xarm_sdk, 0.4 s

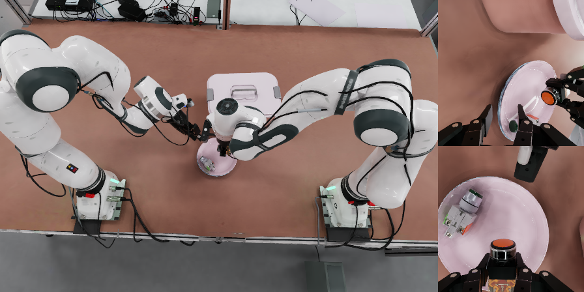R 171 -4 65, -2 0 -100, 99 -13 -2, 38. L 220 119 72, -27 -58 -77, -32 -70 64, 38. Camera -271 25 1118, 40 -1 -92, 3 -100 2
right.set_servo_cartesian([170.7, -4.4, 65.5, -179.1, -0.1, 82.3])
right.set_gripper_position(363)
left.set_servo_cartesian([220.4, 118.8, 72.1, 140.5, 0.2, -24.4])
left.set_gripper_position(363)

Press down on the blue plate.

right.set_servo_cartesian([179.6, 1.0, 38.9, -180.1, 0.1, 83.2])
right.set_gripper_position(3)
left.set_servo_cartesian([232.1, 185.0, 136.9, 141.3, 0.8, -24.3])
left.set_gripper_position(562)
